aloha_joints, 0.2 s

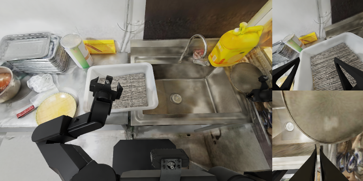R joints -96 86 104 -81 -91 2 64, 394 -591 105, 31 -2 -95, -5 -100 0, 10. L joints 52 -50 -54 137 16 46 -82, 422 225 237, 94 0 -35, -12 -94 -32, 99. Camera 128 90 750, 43 -1 -90, -1 -100 1
[0.900, -0.880, -0.942, 2.388, 0.287, 0.799, -1.433, 0.99, -1.669, 1.507, 1.808, -1.406, -1.595, 0.038, 1.119, 0.10]

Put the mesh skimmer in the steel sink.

[0.894, -0.879, -0.945, 2.390, 0.280, 0.802, -1.433, 0.99, -1.682, 1.508, 1.797, -1.415, -1.586, 0.036, 1.118, 0.00]
